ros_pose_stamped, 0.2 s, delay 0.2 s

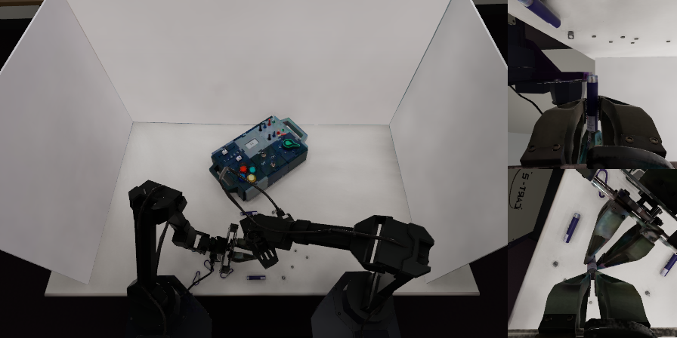R 142 2 150, 1 0 -100, 90 43 1, 2. L 143 9 106, -17 -95 -25, 98 -18 0, 12. Camera -127 5 1078, 51 0 -86, -3 -100 -2
right_pose: {position: {x: 0.1422, y: 0.0021, z: 0.1502}, orientation: {x: 0.534, y: 0.846, z: 0.004, w: 0.004}}
right_gripper: {position: 0.0024}
left_pose: {position: {x: 0.1431, y: 0.0094, z: 0.1059}, orientation: {x: 0.608, y: 0.504, z: -0.471, w: 0.394}}
left_gripper: {position: 0.0117}

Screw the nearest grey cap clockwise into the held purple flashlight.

right_pose: {position: {x: 0.1408, y: 0.0019, z: 0.1493}, orientation: {x: 0.540, y: 0.842, z: 0.004, w: 0.001}}
right_gripper: {position: 0.0225}
left_pose: {position: {x: 0.1433, y: 0.0100, z: 0.1052}, orientation: {x: 0.607, y: 0.505, z: -0.471, w: 0.395}}
left_gripper: {position: 0.0000}
